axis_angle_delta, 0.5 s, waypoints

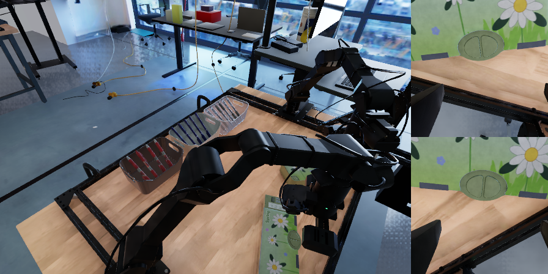R -279 -126 107, -2 2 -100, -59 -81 0, 80. L -281 136 113, -2 -3 -100, 32 -95 2, 80. Camera -258 517 629, 49 -59 -64, -77 -63 0

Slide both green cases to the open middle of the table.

right position: -0.7 0.0 -0.3; rotation: -0.15 -0.12 -0.98 3.8
left position: -1.0 0.1 -0.4; rotation: 0.22 -0.14 0.96 3.0
